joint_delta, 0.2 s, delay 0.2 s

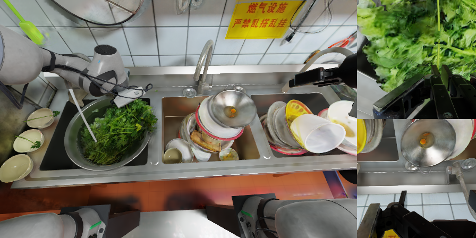R joints -1 -64 -8 -159 -4 127 -5, 353 -404 634, 51 2 -86, -1 100 1, 88. L joints 11 21 -25 -126 25 144 -69, 537 237 291, 2 8 -100, -60 80 5, 11. Camera 74 -3 937, 50 -6 -87, -6 -100 3

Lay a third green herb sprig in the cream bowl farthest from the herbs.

L499509502507505501503499
